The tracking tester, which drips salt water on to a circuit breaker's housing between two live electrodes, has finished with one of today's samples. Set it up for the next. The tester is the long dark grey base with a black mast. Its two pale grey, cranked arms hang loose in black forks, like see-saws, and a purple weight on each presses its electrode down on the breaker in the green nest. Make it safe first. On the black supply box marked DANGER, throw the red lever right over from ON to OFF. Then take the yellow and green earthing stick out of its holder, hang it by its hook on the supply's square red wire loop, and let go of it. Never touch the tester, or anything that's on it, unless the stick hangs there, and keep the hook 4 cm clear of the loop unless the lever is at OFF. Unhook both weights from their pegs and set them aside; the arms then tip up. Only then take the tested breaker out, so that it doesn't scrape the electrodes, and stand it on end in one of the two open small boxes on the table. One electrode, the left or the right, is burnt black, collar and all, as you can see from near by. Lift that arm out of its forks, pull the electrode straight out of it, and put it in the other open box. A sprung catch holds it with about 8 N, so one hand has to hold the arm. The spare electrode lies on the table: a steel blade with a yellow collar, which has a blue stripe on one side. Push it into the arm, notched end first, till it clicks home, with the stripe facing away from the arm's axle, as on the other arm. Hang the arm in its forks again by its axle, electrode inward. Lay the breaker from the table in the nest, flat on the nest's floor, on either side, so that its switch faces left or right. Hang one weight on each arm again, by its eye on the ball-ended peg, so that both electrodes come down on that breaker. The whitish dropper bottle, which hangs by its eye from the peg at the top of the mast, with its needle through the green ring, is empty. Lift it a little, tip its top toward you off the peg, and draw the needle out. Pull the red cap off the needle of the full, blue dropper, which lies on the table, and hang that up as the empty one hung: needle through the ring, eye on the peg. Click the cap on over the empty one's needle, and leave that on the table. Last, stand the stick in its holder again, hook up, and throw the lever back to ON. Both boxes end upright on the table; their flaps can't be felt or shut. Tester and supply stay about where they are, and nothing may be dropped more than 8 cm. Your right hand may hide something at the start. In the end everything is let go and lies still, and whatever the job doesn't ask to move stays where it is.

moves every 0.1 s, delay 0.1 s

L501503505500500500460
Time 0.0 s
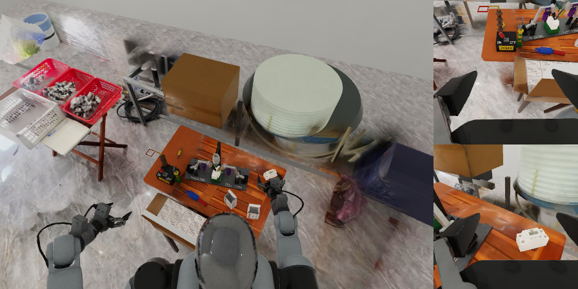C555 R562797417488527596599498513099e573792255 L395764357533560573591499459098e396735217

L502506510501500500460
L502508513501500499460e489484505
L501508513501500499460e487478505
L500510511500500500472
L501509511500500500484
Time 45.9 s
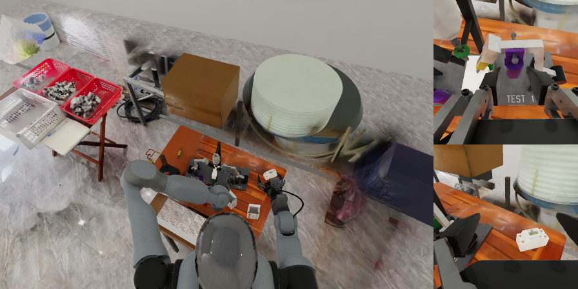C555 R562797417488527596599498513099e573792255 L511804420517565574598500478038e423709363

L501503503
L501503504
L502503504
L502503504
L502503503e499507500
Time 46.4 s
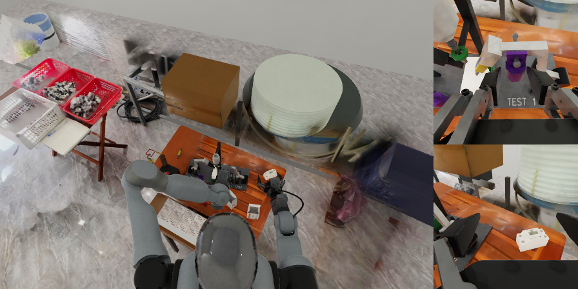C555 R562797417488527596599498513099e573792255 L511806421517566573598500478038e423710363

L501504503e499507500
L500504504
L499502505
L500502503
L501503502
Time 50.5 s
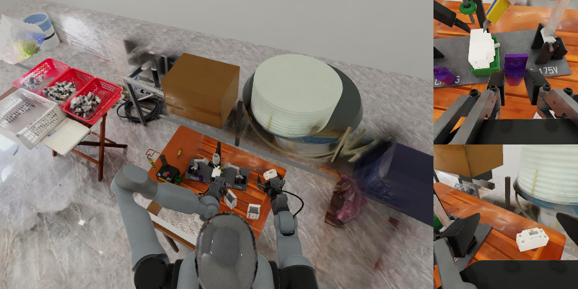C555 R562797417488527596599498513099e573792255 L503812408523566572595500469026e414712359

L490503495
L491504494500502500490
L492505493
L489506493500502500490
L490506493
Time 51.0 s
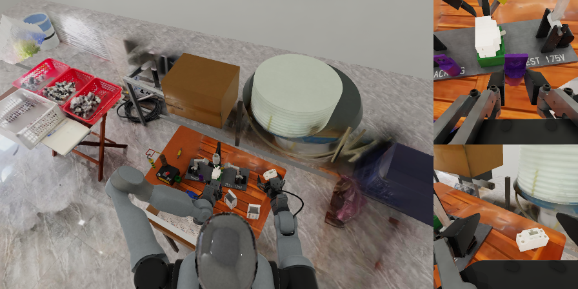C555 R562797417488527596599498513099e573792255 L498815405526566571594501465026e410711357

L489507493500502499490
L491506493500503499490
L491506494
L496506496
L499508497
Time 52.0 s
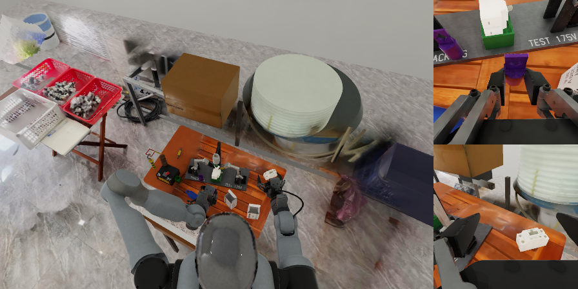C555 R562797417488527596599498513099e573792255 L492823402528566570593500462026e406714355

L500504501
L500503501
L501503500
L501504500
L501504500
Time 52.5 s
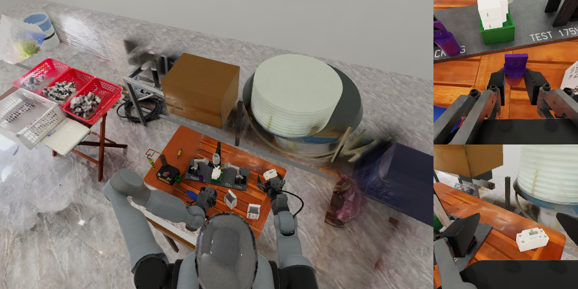C555 R562797417488527596599498513099e573792255 L492826402529566570592501461026e408715356

L501503500e505497503
L500503500e505496503
L500502501
L500502502
L502503501
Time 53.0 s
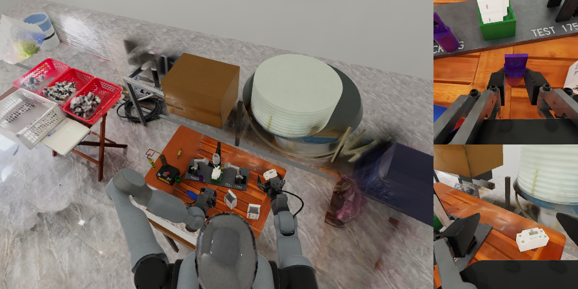C555 R562797417488527596599498513099e573792255 L491828401528566570592501461026e410715357

L502504500
L501502500
hold
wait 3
L501499501500500499517
L501499500500500499517
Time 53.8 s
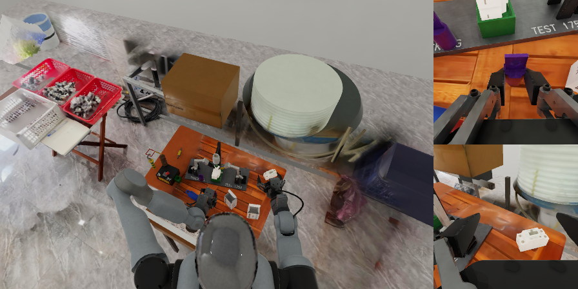C555 R562797417488527596599498513099e573792255 L492830401529566570592501461026e410716357

L499500501500500500515
L499500500500500500505
hold
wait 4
L495491490
L491482481499501501500
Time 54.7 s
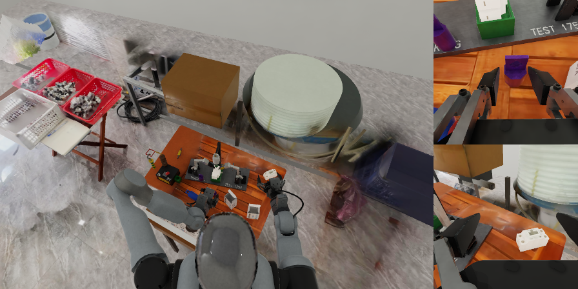C555 R562797417488527596599498513099e573792255 L492829401529565570592500461041e409715357

L485476478497506503506
L481473480496510506506
L478475489496511507505
L483479493495512507500
L484486502497510507500
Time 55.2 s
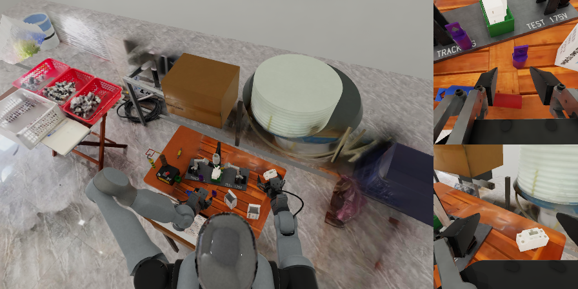C555 R562797417488527596599498513099e573792255 L484819393533571563586504450047e400701350

L489489508499508506500e491481487
L490493509499508506500e494485490
L493495509507520515500
L496498506514532524500
L499501500515535527500
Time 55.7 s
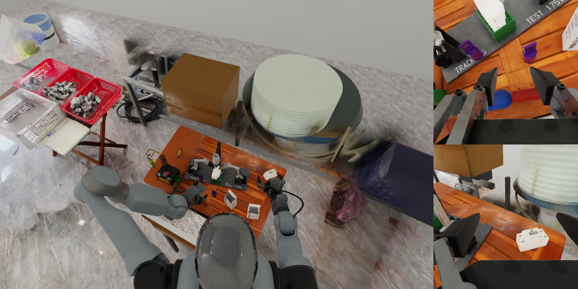C555 R562797417488527596599498513099e573792255 L479813396534576555564524427047e399687345

L498500501516535527500e532478512
L497500501516536527500e533480511
L497501499516535527500
L498501500516536527500
L498501500516536527500
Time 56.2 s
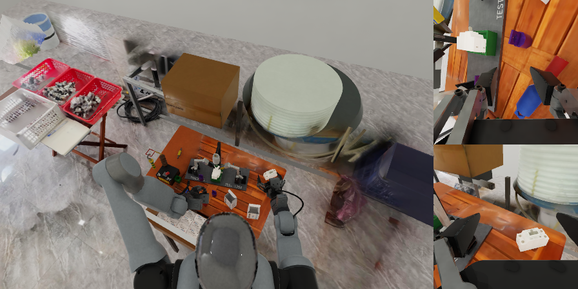C555 R562797417488527596599498513099e573792255 L479813395534576555487562422047e418676352

L497500501516535527500e534488506
L498499502517536527500e527492503
L497500502516535526500
L498500501516535527500
L497500502517536527500e543494501
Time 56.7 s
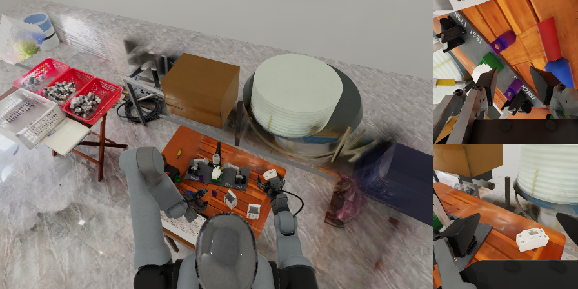C555 R562797417488527596599498513099e573792255 L480814395534576556420554475047e440669356

L498500501516536527500e528498500
L496500509510520517500
L501498515504508508500
L500498518503504505500e492498499
L501497518503503505500e488499499
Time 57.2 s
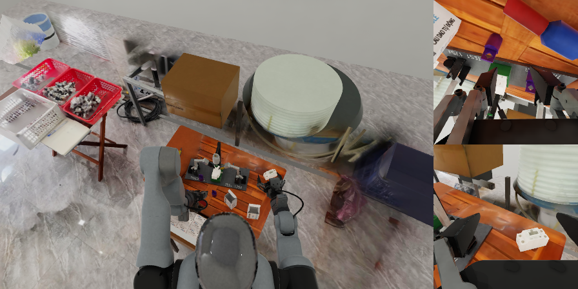C555 R562797417488527596599498513099e573792255 L479814397532577556405525519047e453668356

L501498517502502504500
L503498512502502502500
L504498512503501503500e489502501
L507499513503501504500e486503502
L510498514503500503500
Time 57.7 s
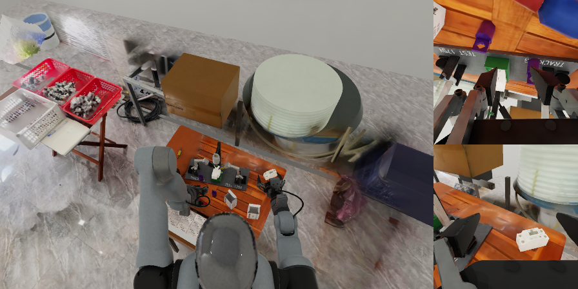C555 R562797417488527596599498513099e573792255 L479814404528577558404517523047e449668356

L510498513504500503500
L509499512504501504500e494506503
L508500511503501503500e486507503
L506499510502499502500
L508498507502499502500
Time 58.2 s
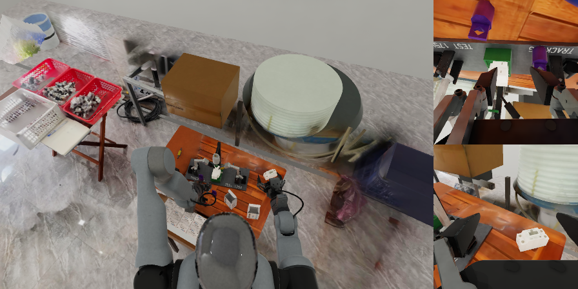C555 R562797417488527596599498513099e573792255 L483813410523575562404510524047e446670357

L509498506502500502500e489506503
L509498505503500502500e482508503
L506498505
L508498503501499500500
L505498504502499501500
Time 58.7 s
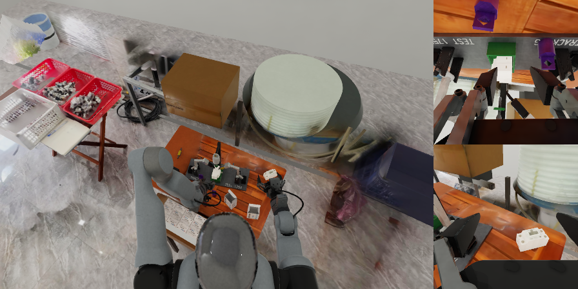C555 R562797417488527596599498513099e573792255 L486812412520574565403506524047e443672358

L507498503e484509503
L506499503501500502500e476512503
L504498504
L508498502501500500500
L504498503502499501500e488510502
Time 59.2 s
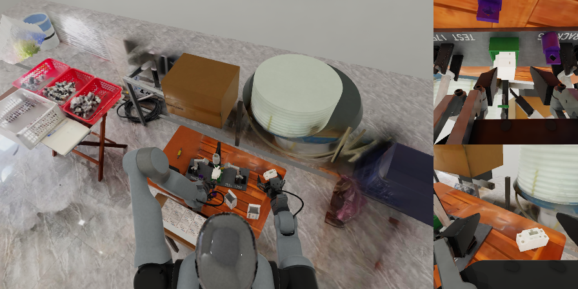C555 R562797417488527596599498513099e573792255 L488811414518573566403503523047e438675358

L505499503e484513503
L505500502501499500500
L506498503
L506498503502500501500e488512502
L505498504e483515502
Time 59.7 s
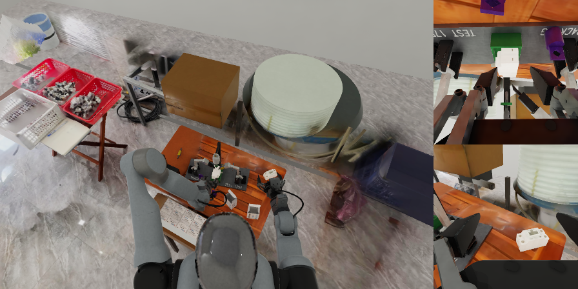C555 R562797417488527596599498513099e573792255 L490811415516571568402501522047e436678359

L503501501
L502500501
Le494505501
Le494505500
hold
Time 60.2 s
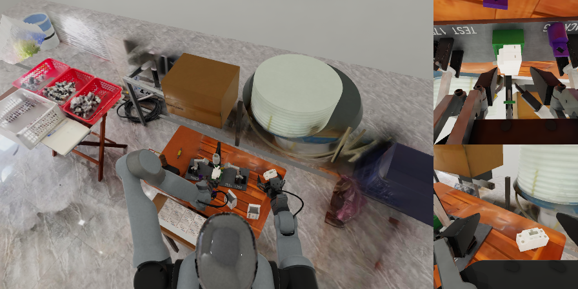C555 R562797417488527596599498513099e573792255 L491810416516570569403500522047e430682360

hold
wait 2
L501503502500500501500
L501507503
L502508503e490518503
L502507503e485520502
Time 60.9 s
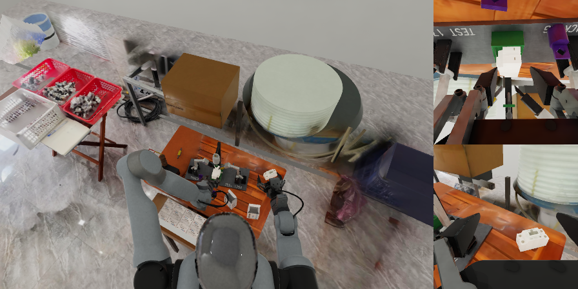C555 R562797417488527596599498513099e573792255 L492812416515571569403499522047e430684360

L501507503
L502506502
L501505502e493513501
L502505502e491515501
L500505502
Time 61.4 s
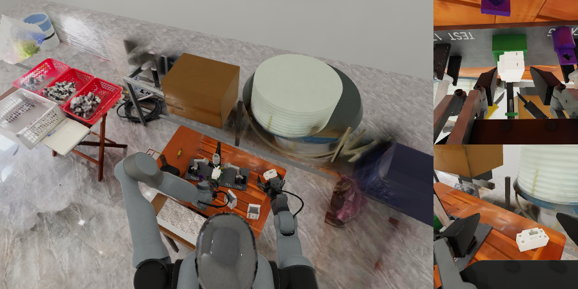C555 R562797417488527596599498513099e573792255 L492815417515571569403499522047e425691361

L501504503
L501503503
L501503503e494511500
L503504503e493512500
L500504503
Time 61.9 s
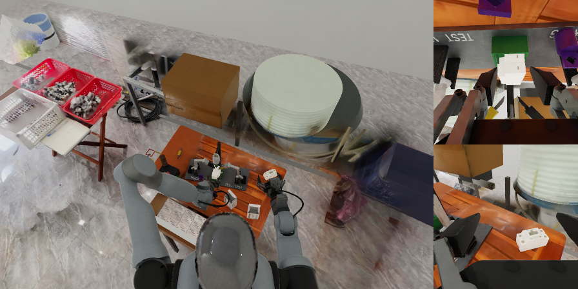C555 R562797417488527596599498513099e573792255 L493817419515571569403499523047e423695361

L501503504
L501502503
L502503502
L503503502e498508501
L503502501e497507500
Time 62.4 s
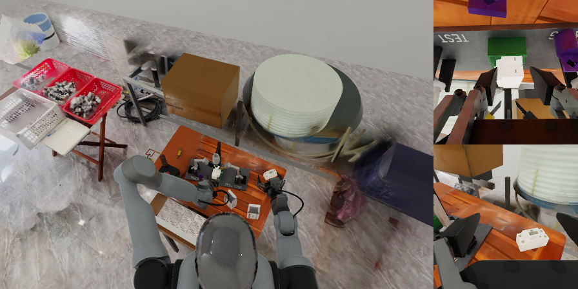C555 R562797417488527596599498513099e573792255 L493819420515571569402499522047e423697362

hold
L500500500500499500460
L500499500500499500460
L500500500500500500463
L501500500501500500472
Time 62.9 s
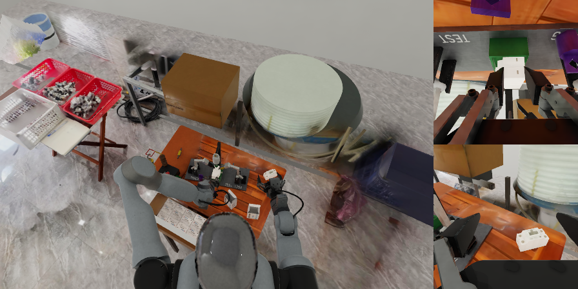C555 R562797417488527596599498513099e573792255 L493819421514571569402499521029e422699362

L501500500501500500472
L501500500500500500472
hold
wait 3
L501493499
L501487499
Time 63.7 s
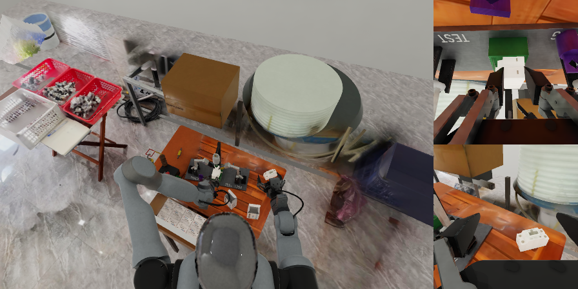C555 R562797417488527596599498513099e573792255 L493819421514570570402499521029e422699362

L500489493
L497495487
L496498483
L496498484
L496498485
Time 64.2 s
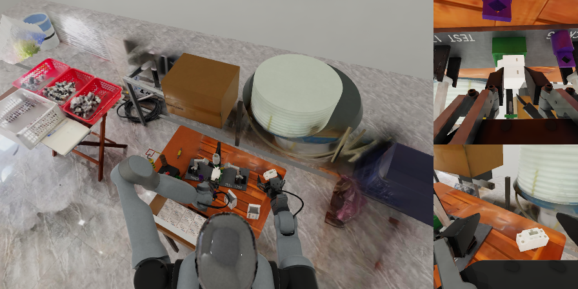C555 R562797417488527596599498513099e573792255 L492815416514570570402499521029e420696360

L497498485
L496498487e490504496
L501485480499502496490e477498489
L505474470498503491490
L514461472497505487490
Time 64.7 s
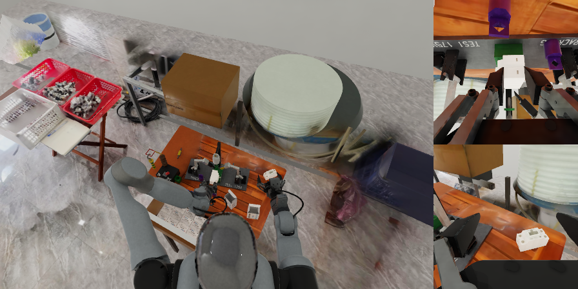C555 R562797417488527596599498513099e573792255 L491811408517570569403502522029e414695357

L519457477496506485490
L521455482497506485490
L521459481496506485490
L524467479495506485490
L524473479496505485490
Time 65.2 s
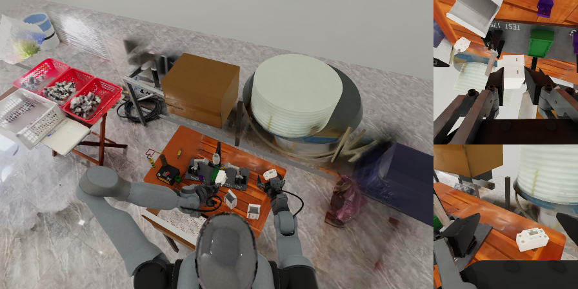C555 R562797417488527596599498513099e573792255 L500791397542567561409529531029e397688344

L519487481497504489490
L512498486497503493490
L510503487498502495490
L509502489498502495490
L510502488498502495490
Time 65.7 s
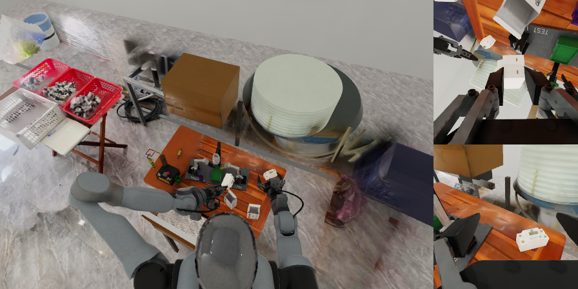C555 R562797417488527596599498513099e573792255 L507787391555563555416543534029e392690340

L508502490498501496490
L507501491499502496490
L504499496486487486490e487522493
L500500499472471476490
L502498499469468472490
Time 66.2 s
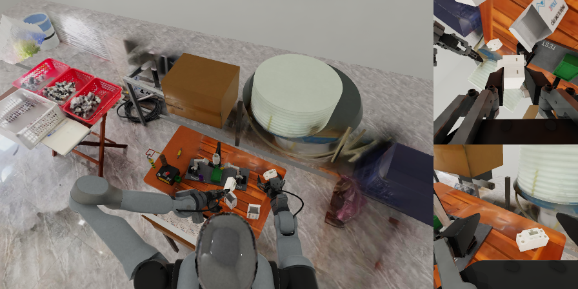C555 R562797417488527596599498513099e573792255 L510789387559562552423562515029e388698339

L503498498468468471490
L502498500468467472490
L501497501469467472490
L501497500469468472490
L500499500469468473490
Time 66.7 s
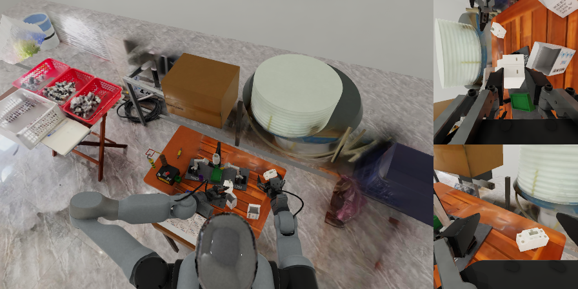C555 R562797417488527596599498513099e573792255 L510788387560562551478574436029e381717332

L500498501469467473490e497520492
L500498500468467473490e498514494
L500498501468467472490
L499498501468467472490
L500502498482482484490e499502498
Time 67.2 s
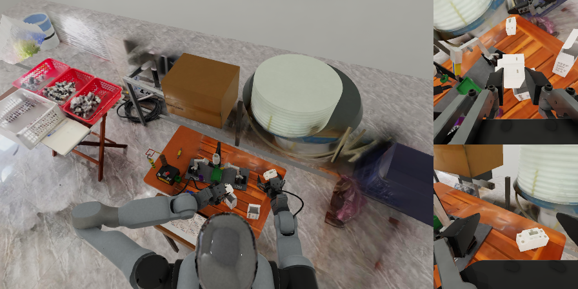C555 R562797417488527596599498513099e573792255 L510788387561562550553516417029e380728328

L502503498497496496490e501491504
L502506495499500499490
L503504494
L503504495e502488506
L503504495500501499490e502484508
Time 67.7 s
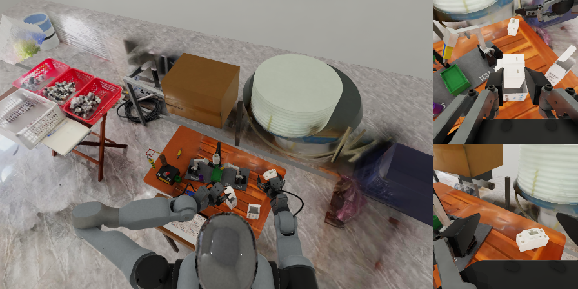C555 R562797417488527596599498513099e573792255 L511790386562561550562502421029e380727328

L503502496
L502503495499501499490
L503503495e503488506
L502503496e504483509
L501504498
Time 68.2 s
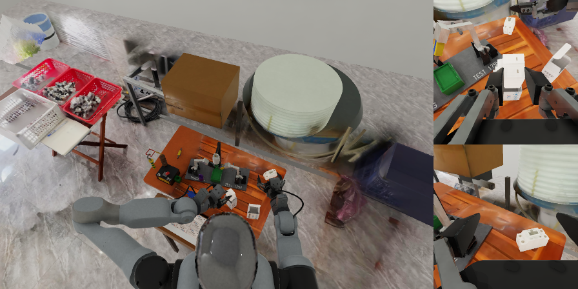C555 R562797417488527596599498513099e573792255 L512792383563560549561500421029e381722331

L500504499
L500505499e504488507
L500505500e505485509
L500505500
L500505501
